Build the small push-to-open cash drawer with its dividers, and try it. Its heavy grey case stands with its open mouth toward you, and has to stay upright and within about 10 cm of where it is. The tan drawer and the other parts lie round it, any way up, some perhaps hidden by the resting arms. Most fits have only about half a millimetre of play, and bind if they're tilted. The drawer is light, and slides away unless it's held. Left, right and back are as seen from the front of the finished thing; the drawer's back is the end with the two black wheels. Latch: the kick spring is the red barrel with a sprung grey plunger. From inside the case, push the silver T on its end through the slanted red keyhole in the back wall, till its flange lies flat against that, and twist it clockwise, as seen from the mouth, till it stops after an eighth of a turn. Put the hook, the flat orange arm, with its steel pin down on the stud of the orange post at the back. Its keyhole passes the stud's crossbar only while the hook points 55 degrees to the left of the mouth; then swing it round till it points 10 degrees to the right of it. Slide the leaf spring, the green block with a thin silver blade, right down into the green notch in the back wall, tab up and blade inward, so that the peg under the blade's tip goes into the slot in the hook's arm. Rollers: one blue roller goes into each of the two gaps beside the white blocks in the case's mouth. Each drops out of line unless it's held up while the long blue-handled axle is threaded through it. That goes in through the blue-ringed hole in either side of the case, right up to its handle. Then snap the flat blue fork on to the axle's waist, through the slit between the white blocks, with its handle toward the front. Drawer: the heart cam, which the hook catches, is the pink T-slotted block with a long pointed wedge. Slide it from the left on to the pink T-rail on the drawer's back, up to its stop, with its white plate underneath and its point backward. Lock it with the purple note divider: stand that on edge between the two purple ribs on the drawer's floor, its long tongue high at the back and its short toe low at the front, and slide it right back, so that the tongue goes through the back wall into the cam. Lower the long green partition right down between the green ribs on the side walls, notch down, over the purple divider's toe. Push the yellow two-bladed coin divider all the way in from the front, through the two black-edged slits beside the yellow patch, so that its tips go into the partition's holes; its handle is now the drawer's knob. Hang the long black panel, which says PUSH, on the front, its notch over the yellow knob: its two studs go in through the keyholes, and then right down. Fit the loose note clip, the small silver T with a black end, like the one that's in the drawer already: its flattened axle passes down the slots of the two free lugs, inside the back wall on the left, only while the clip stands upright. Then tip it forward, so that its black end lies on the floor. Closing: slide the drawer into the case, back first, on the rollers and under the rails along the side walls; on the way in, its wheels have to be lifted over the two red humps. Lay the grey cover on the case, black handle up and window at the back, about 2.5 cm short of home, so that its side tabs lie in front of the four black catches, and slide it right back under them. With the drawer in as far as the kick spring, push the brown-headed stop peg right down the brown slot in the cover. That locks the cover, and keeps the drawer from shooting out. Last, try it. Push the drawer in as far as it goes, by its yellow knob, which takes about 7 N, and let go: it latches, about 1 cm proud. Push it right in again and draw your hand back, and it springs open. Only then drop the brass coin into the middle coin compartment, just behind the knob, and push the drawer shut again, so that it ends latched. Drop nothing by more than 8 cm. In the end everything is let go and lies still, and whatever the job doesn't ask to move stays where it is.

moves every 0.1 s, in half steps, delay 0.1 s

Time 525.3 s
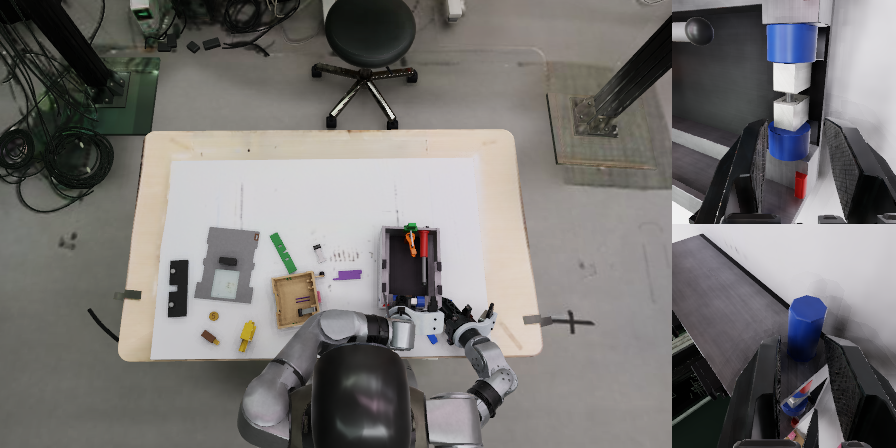C572 R564775295465561571499576435023e558730232 L543775293518587545498547412031e501709271

R518502499498504496500 L483502517504496506500
R518502499498504494500 L483502517504496506500
R518500499500504494500 L481502517504496504500
R518500501500506494500 L483502517504496504500
R516500499500506496500 L483502517504498504500
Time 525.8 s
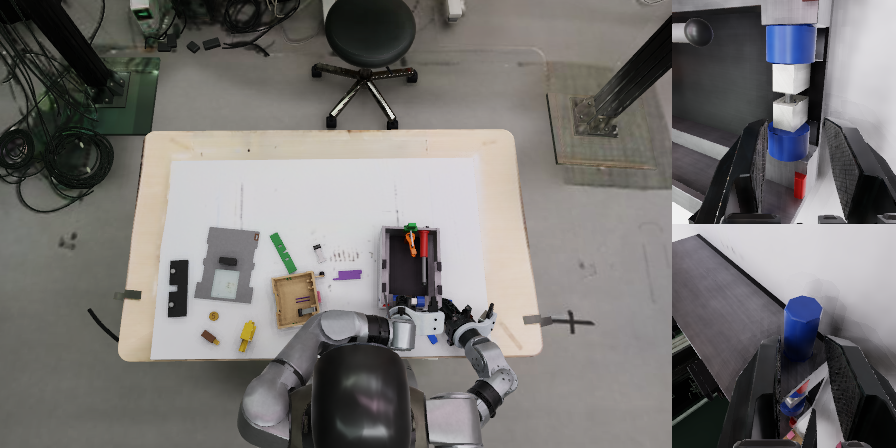C572 R564775295465561571499576435023e559730232 L543775293517587545498547412031e501709271

R518502499498506496500 L485502515504496506500
R518502497498504496500 L485502515504498504500
R520500499500504496500 L483502517504496506500
R518500499500506496500 L483502517504496506500
R518500499500506496500 L481502519506496506500
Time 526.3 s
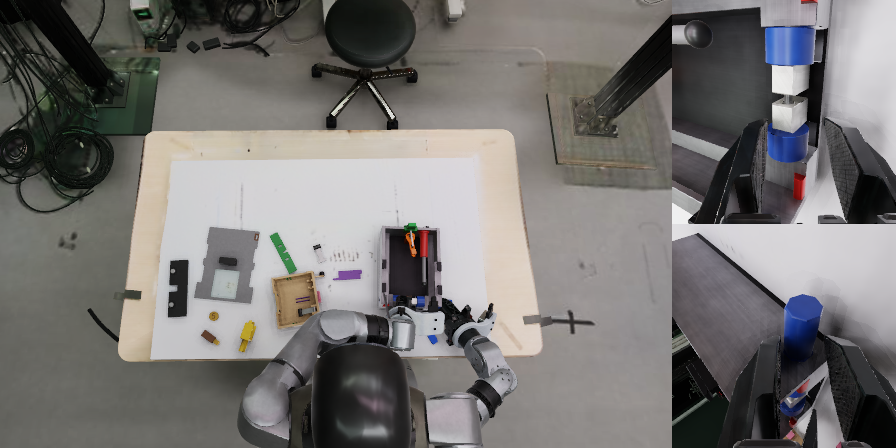C572 R564775295465561571499575434023e558730232 L544775293518587545498546411031e501709271

R518500499500506496500 L483502517506496506500
R520502499500506496500 L483500517504498506500
R520500499500506496500 L481502517504496506500
R520502499498504496500 L481502517504496506500
R520502497498504494500 L483502517504496506500
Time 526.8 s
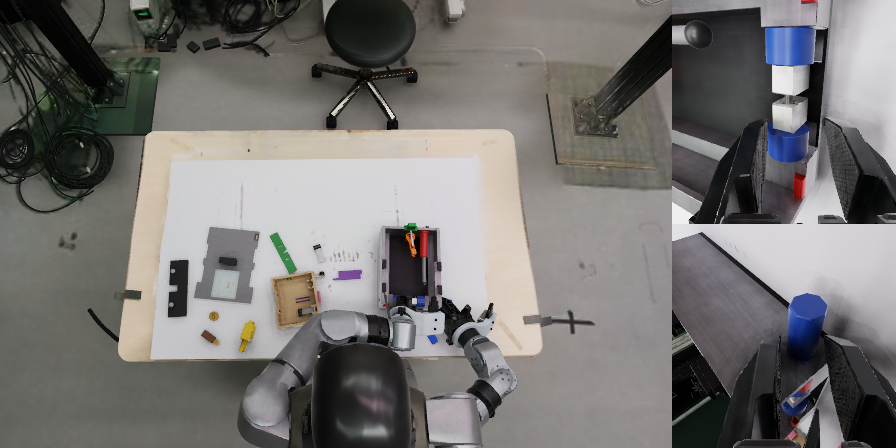C572 R564775295465560571499576435023e558730232 L544775293518587545497546411031e501709271

R520502497498504494500 L483502517504496504500
R518500499500506496500 L483502517504496504500
R518502499500506496500 L483502517506496504500
R518502499500506496500 L483502517504496504500
R518502497498506496500 L483502515504496506500
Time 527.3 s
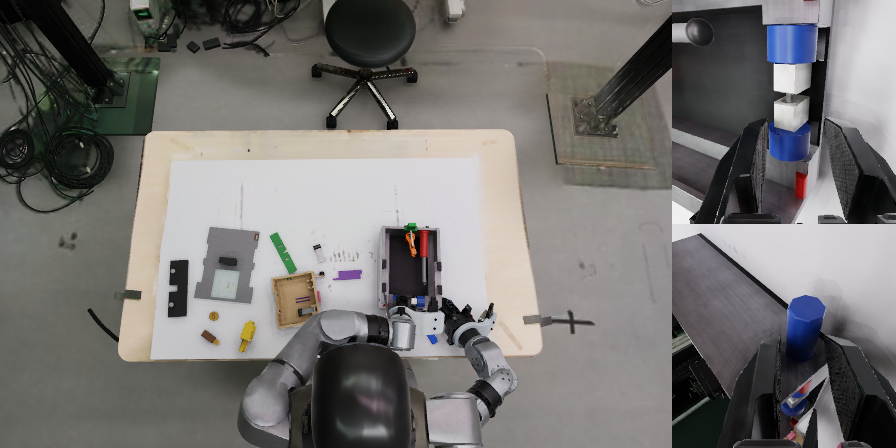C572 R564775295465561571499576435023e558730232 L543775293517587546498547412031e501709271

R518504497498504496500 L485502515504496506500
R518502497498504496500 L485502517504496506500
R518500499500506496500 L481502517504496506500
R518500499500504494500 L481502517504496504500
R518500499500504496500 L483500517504498504500
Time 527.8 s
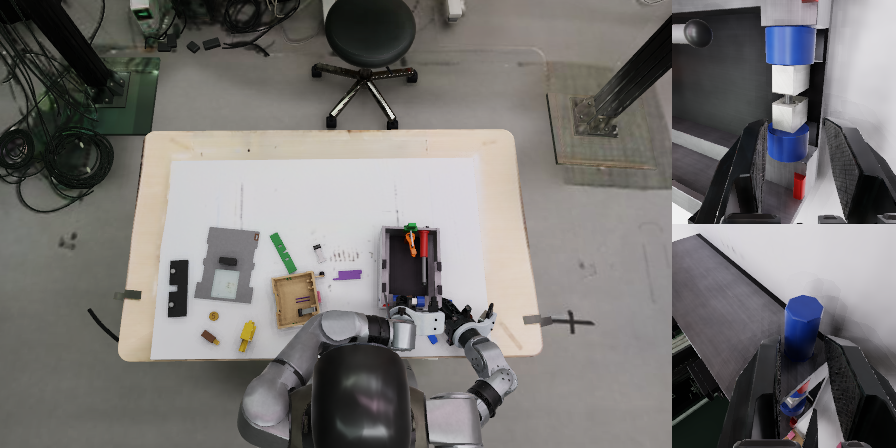C572 R564775295465561571499576435023e558730232 L543775293517587545498547412031e501709270

R520502499500506496500 L483500517504496506500
R518502497498506496500 L485502517504496506500
R518502497498504494500 L485502517504496504500
R518502497498504494500 L483500517504496504500
R520500499500506496500 L485500517504498504500
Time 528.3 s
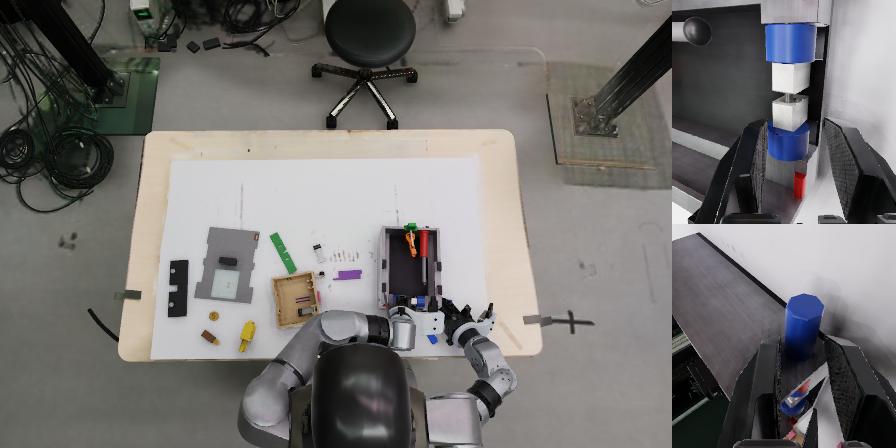C572 R564775295465561571499576435023e558730232 L543775293517587545498546411031e501709271

R520500499500506496500 L485500517504496506500
R520502499500506496500 L483500517504496506500
R520502499500506496500 L483502517506496506500
R520502497498504496500 L483502517504498504500
R520502497498504494500 L483502517504496504500
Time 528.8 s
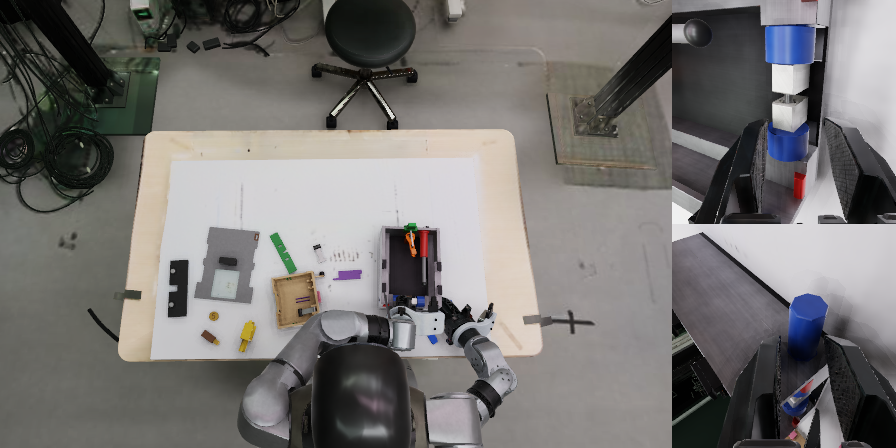C572 R564775295465560572499576435023e558730232 L543775293517587545497546411031e501709271

R518502497498504494500 L485502515504498504500
R518502499500506496500 L485500515504496504500
R518502499498506496500 L485500515504496506500
R518502497498506496500 L485502517504496506500
R518502497498506496500 L483502517504496506500
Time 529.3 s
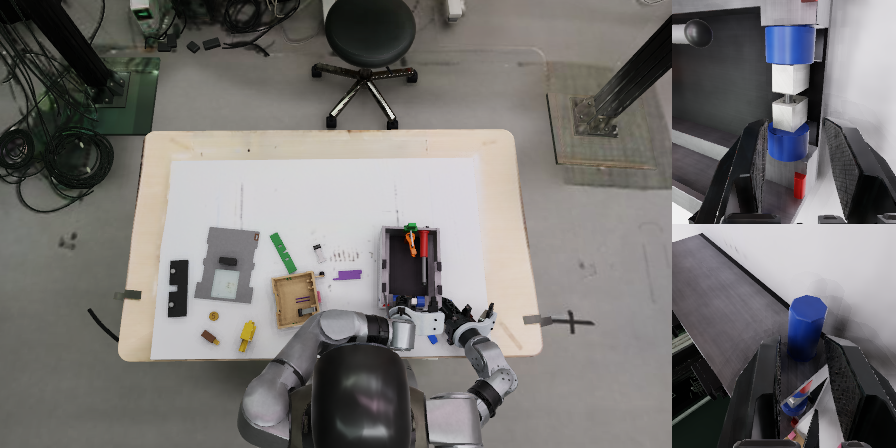C572 R564775295465561571499576435023e558730232 L544775293518587545497546411031e501709271

R518500499500506496500 L483502517504496504500
R518500499500506496500 L483502517504496504500
R518500499500506496500 L483502517504496504500
R518500499500506496500 L483502517506496504500
R520500499500506496500 L483502517506496504500
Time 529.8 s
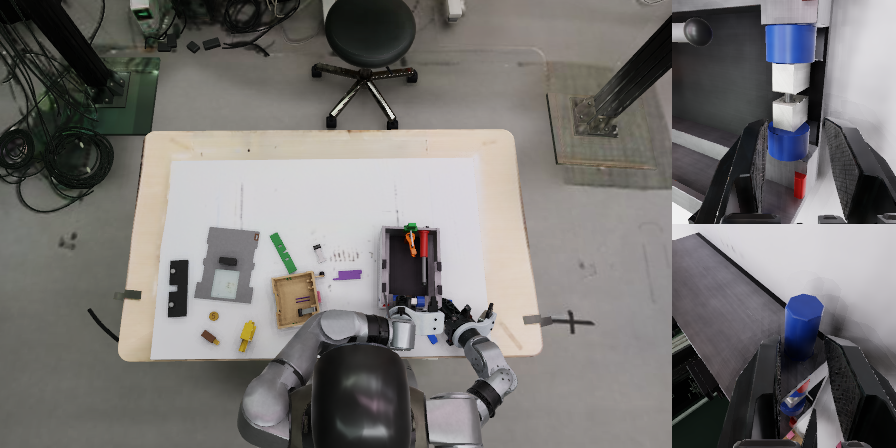C572 R564775295465561571499575434023e558730232 L543775293517587545498546411031e501709271

R520500499500506496500 L483502515504496506500
R516500499 L483502517504496506500
R516500499 L483502517504496506500
R514500499 L483502517504496506500
R510500500 L483500517504498506500
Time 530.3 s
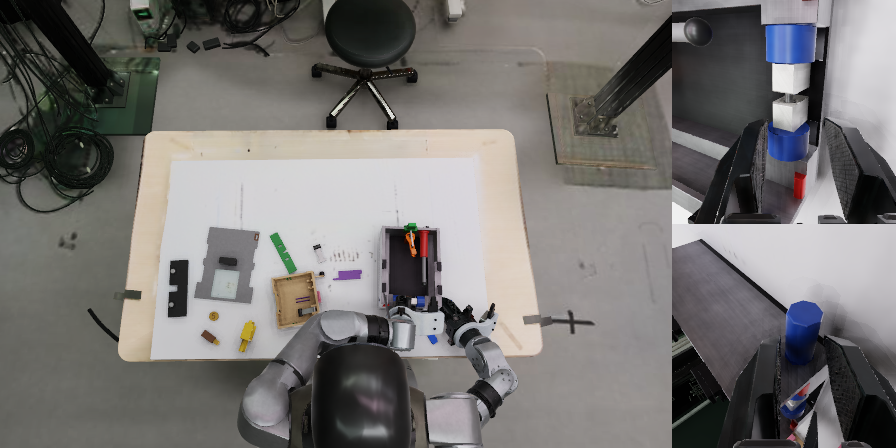C572 R565775295466561571499575434023e558730232 L543775293517587546498547412031e501709271

R508500500 L483500517504498504500
R506500500 L483500517504498504500
R506500500 L483502517504496506500
R504500498 L485502517504496506500
R504500500 L485502517504496506500
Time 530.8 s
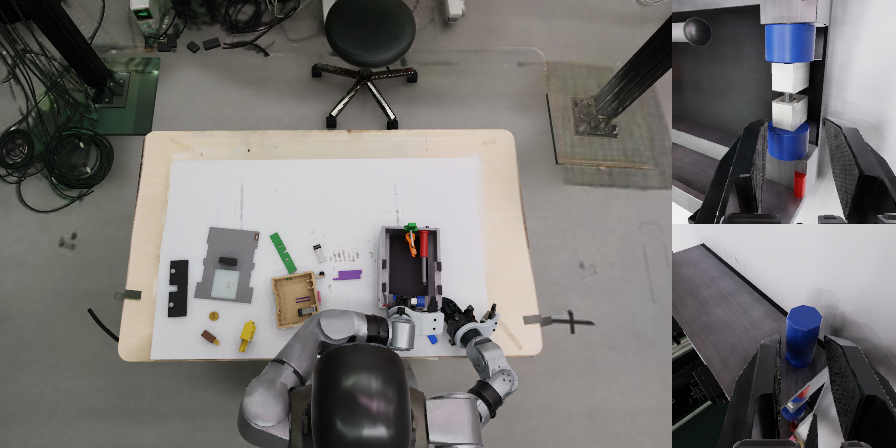C572 R565775295467562572499576435023e559730232 L543775293518587545497546411031e500709271

L483500517504496504500
L485500517506496504500
L485500517504498504500
L485502517504496504500
L483502517504496506500
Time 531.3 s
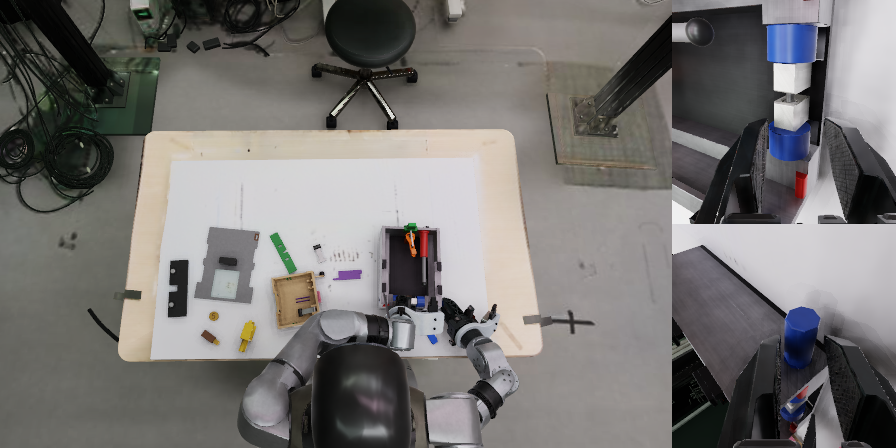C572 R566775295467562571499575434023e559730232 L543775293518587545497547412031e501709271

L485500517504496506500
L483502517504496506500
L483502517504496506500
L483500517506496504500
R505490486500500500510 L480488509506496504500
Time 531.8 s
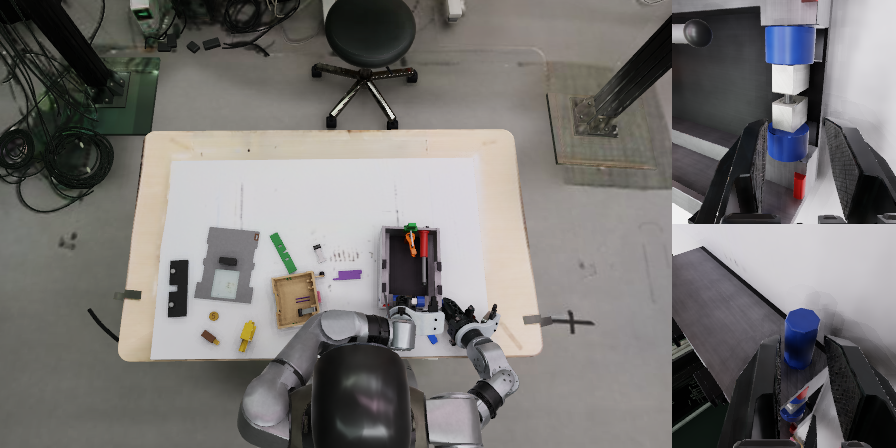C572 R566775295468562571499575434023e559730231 L543775293517587545498546411031e500709271

R511480473500500500510 L480474497504496504500
R512470461504494496506 L469462485498494502500
R510466457508490492500 L459452482492492498500
R502478466511480481500 L439460487481488489500
R499486478515474473500 L432470491473486483500
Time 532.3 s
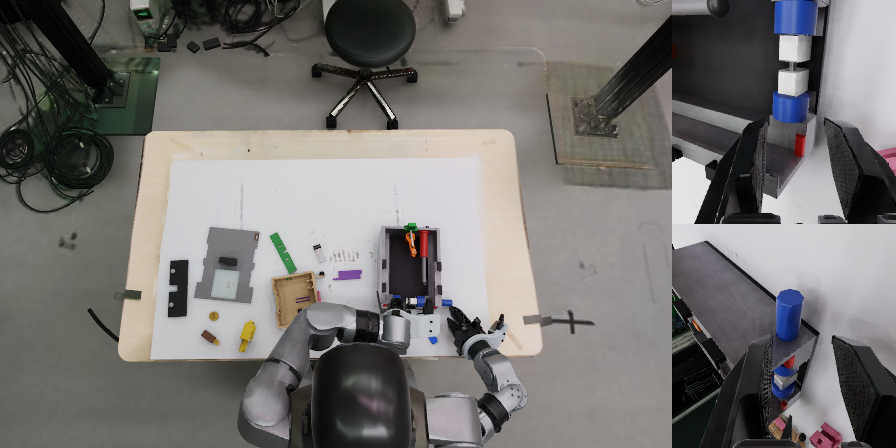C572 R568771288468562572504577436032e559729226 L539769290517588544501544410031e493710274

R493502480512468467500 L422478500471484481500
R489506479512466467500 L420480496469484479500
R491508478512466465500 L410488494465482484500
R493508478512468465500 L422482492465482480500e388474501
R495506480512470465500 L434476497469482473500e395468491
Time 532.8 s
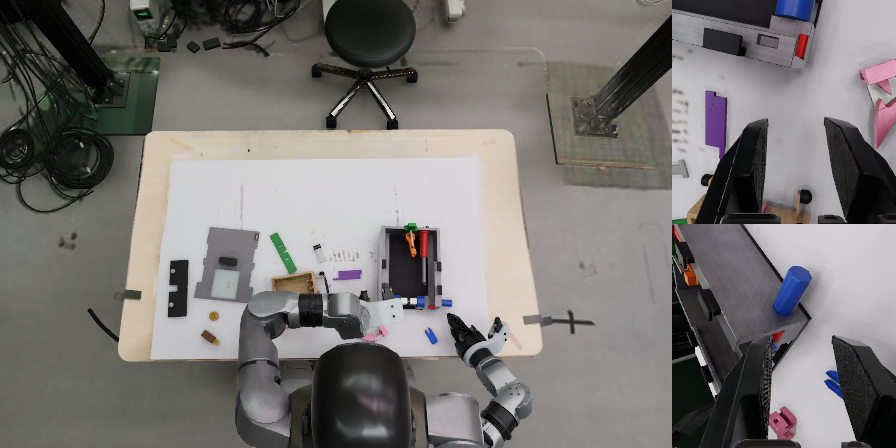C572 R567769284465561571535579450032e562726221 L521765289526593525519520404031e470710278

R495506480512470465500 L434476495469482473500
R495506480514468465500 L436478499471480473500
R497506480514468465500 L436478505475478475500
R497506480514468465500 L440478505477476473500
R497504480514470465500 L442478505479476473500
